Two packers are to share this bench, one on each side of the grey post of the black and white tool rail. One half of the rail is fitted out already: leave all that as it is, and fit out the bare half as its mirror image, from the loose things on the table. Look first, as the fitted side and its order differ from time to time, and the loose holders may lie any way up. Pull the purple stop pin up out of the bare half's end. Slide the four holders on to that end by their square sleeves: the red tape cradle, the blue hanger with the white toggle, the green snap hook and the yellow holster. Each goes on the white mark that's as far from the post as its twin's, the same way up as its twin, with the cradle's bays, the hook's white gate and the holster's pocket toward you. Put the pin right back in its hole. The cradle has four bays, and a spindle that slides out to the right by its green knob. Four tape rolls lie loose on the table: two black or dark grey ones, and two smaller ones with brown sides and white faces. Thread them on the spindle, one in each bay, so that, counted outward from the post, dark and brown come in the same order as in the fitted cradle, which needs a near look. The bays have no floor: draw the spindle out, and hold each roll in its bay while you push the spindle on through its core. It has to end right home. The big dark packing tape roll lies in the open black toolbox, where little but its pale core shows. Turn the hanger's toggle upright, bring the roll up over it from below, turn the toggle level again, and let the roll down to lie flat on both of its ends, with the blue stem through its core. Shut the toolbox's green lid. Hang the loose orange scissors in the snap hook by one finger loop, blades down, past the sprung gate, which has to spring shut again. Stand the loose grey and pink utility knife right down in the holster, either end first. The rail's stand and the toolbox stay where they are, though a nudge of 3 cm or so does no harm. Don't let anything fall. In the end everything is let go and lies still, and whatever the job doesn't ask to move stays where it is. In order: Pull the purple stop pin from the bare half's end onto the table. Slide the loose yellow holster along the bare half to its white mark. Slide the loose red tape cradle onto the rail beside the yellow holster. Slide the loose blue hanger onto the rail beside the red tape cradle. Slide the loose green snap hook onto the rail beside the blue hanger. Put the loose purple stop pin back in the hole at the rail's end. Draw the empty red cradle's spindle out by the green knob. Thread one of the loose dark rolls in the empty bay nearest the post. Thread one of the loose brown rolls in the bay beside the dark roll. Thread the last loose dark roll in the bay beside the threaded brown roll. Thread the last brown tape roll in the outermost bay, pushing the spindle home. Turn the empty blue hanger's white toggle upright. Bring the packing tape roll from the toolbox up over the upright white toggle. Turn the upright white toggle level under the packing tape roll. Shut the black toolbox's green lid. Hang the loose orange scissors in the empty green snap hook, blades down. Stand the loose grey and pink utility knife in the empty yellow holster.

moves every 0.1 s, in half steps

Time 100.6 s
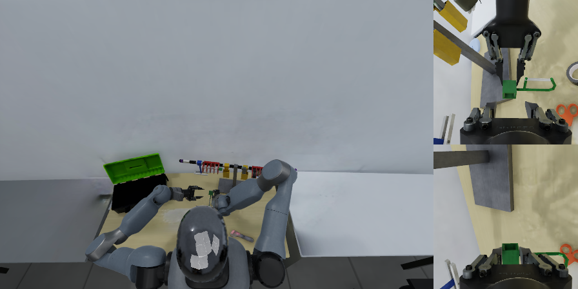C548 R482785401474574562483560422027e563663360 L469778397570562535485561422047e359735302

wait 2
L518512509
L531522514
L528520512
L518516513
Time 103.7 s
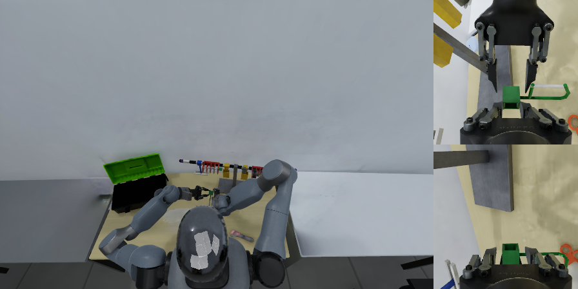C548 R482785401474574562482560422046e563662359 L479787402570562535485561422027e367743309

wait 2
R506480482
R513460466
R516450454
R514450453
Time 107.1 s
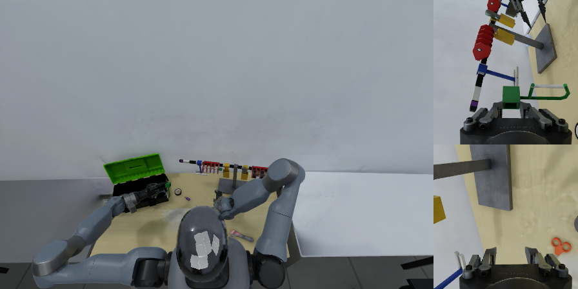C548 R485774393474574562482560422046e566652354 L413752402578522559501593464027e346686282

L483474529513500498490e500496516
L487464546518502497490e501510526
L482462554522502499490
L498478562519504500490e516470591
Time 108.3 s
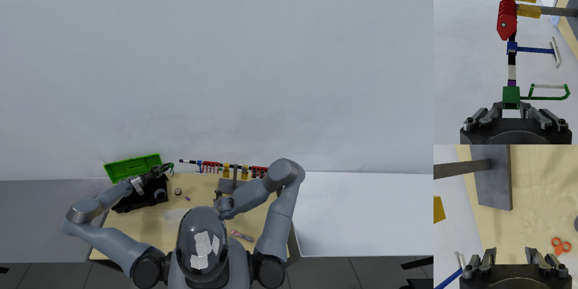C548 R485774393474574562482560422046e566652354 L416741432580502560502600494027e356677319

L507504535506500501490
L509504531504500500490e524500542
L505504526504500500490e521498536
L506506522
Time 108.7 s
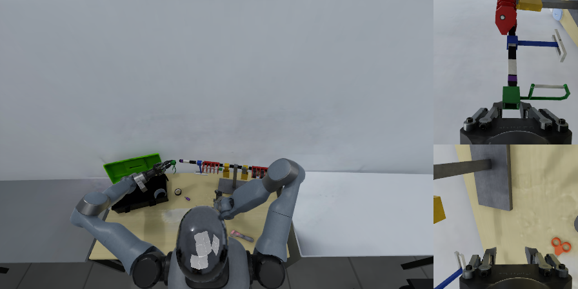C548 R485774393474574562482560422046e566652354 L418742438580500560502600498027e361678327

L501504517503498502490
L503500514
L502500513
L503500514503500499490
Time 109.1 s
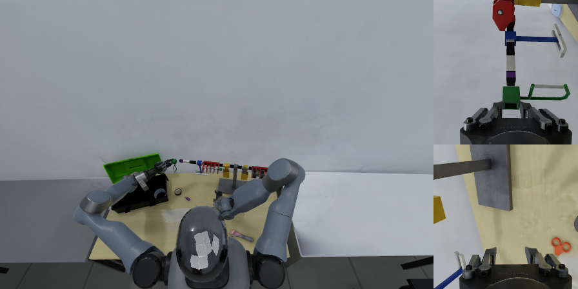C548 R485774393474574562482560422046e566652354 L419742441580500560501600499027e362679329

L503500514
L503502511
L500498507e509496512
Le508494510
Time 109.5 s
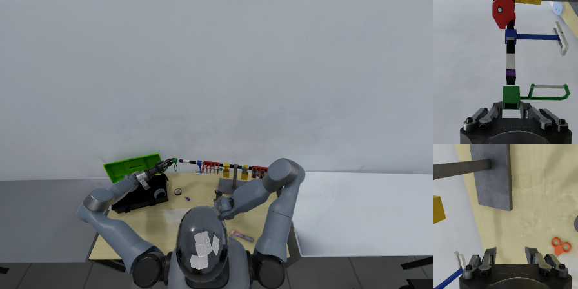C548 R485774393474574562482560422046e566652354 L420743442580499560501600500027e364679332

hold
L496496502
L496496502
L499496502
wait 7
L504500500
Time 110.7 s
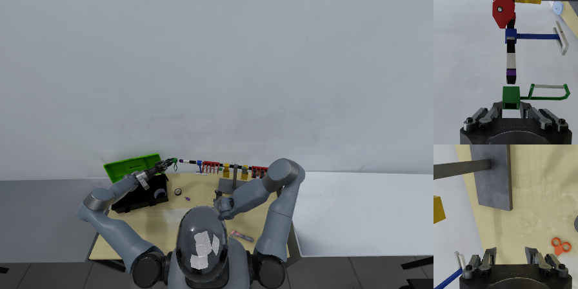C548 R485774393474574562482560422046e566652354 L420742443580499560501600500027e364679332

L509502501
L513502498
L514502499
L518500497
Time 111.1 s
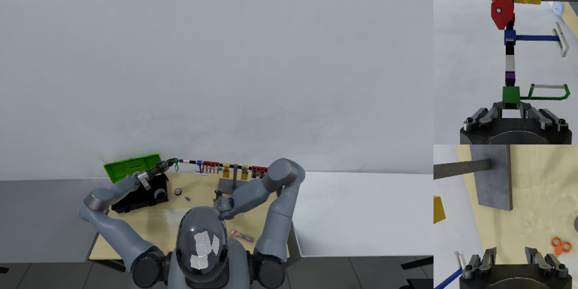C548 R485774393474574562482560422046e566652354 L422743442580499560501600500027e364678333

L523500497
L515498498
L513498498
L513498498
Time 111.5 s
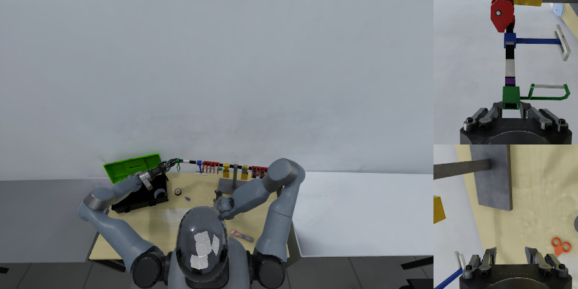C548 R485774393474574562482560422046e566652354 L425743442580499560501600500027e365678333

L515500498
L510498499e508494510
L511500497e508494510
L511500497
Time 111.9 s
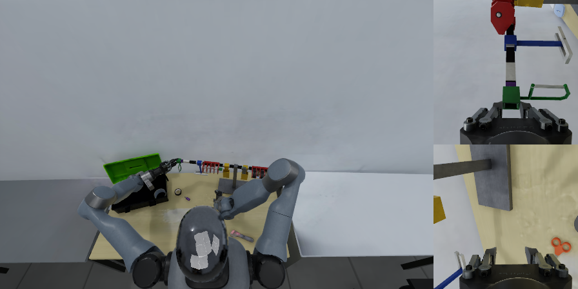C548 R485774393474574562482560422046e566652354 L427743442580499560501600500027e366676334

L513500498
L513502498
L508500498
hold
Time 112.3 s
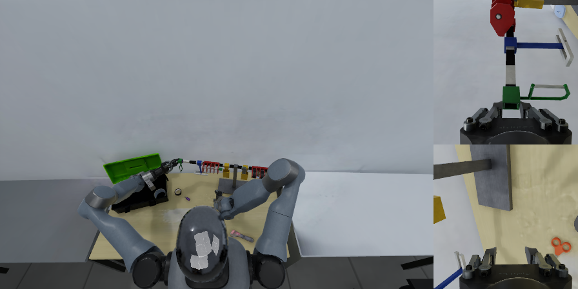C548 R485774393474574562482560422046e566652354 L429743442580499560501600500027e366676334

hold
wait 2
L513500498
L527498498
L534498494
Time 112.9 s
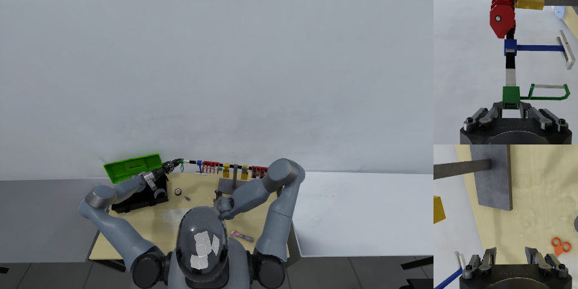C548 R485774393474574562482560422046e566652354 L432743441580499560501600500027e366675334

L529498494
L524500495
L520500498
L513498498
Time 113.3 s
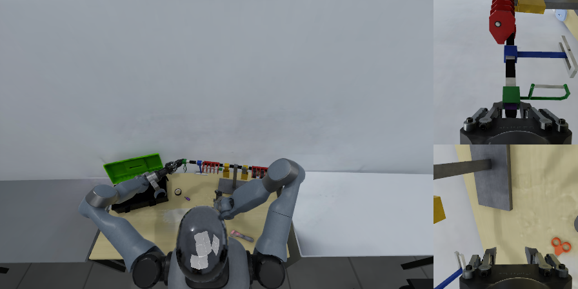C548 R485774393474574562482560422046e566652354 L436743441580499560501600500027e367675335

L510498499
L510500499
L513500498
L513500498
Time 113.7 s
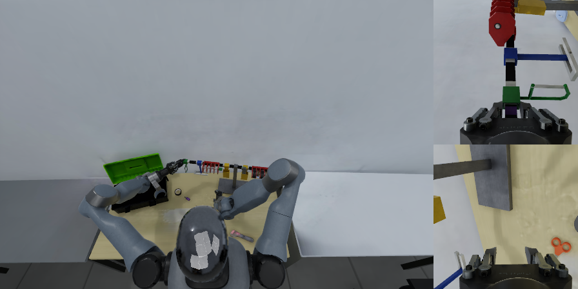C548 R485774393474574562482560422046e566652354 L438743440580499560501600500027e367674335

L513500498
L507500500500502500521
L503498499500502500521
L500500500500500500517
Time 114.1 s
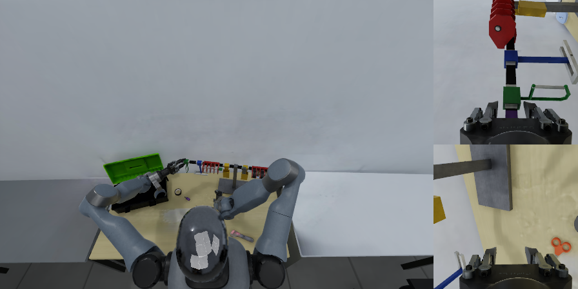C548 R485774393474574562482560422046e566652354 L440743440580499560501600500044e368674335

L499500502500500500505
hold
hold
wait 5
L483502485
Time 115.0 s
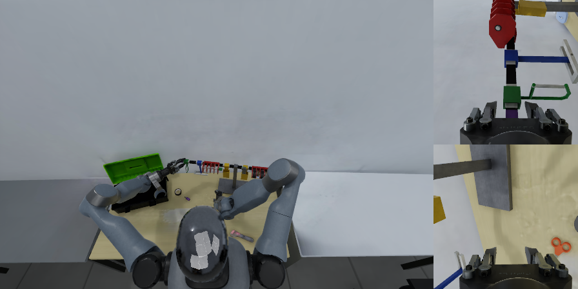C548 R485774393474574562482560422046e566652354 L439743440580499560501600500046e367674335

L464500471
L452500467
L457498467
L480518467507510509494
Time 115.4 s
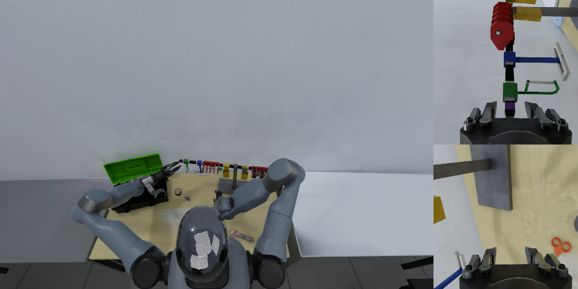C548 R485774393474574562482560422046e566652354 L432743433581500558500600501045e363674330

L501538468514522520494
L505548475514524523495
L501544479514524523500
L501542479516526524500
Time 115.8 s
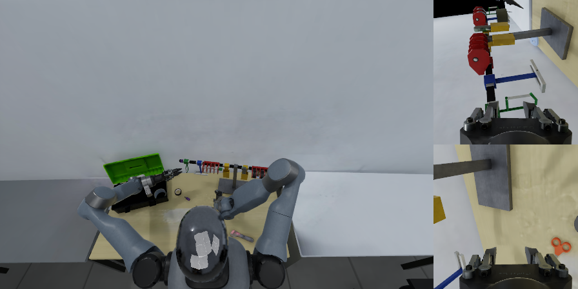C548 R485774393474574562482560422046e566652354 L433752426590507544487599511040e365677334

L501538482516524524500
L500538484516524524500
L501536482514526523500e510516515
L500534484514526523500e508518514
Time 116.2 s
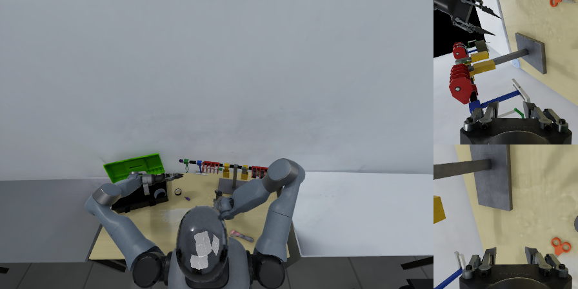C548 R485774393474574562482560422046e566652354 L434761421595521524473592528040e370679339

L500528488515524521500
L503528488517526522500
L501528487517526522500
L498528487514526523500e513504513
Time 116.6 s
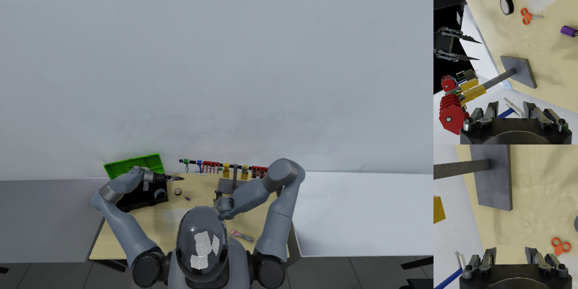C548 R485774393474574562482560422046e566652354 L435767417594534508466583544040e374679344

L501526487514526523500e512502512
L503520490515526521500
L504520489515528521500
L502518492517526522500
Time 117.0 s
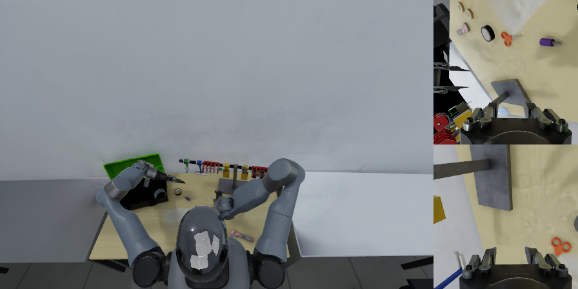C548 R485774393474574562482560422046e566652354 L436772414588547496464573558040e378679347

L501518491517526522500
L503516490515528521500e517486510
L503518490515528521500e517486510
L506516494517526519500
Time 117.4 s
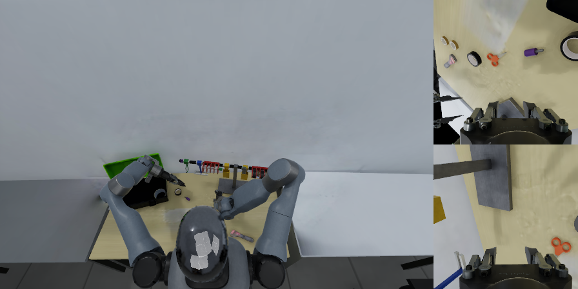C548 R485774393474574562482560422046e566652354 L436777412576563484467558575040e383675350

L505516491515528521500
L504516489515528521500
L504516489515526521500
L504516489515528521500
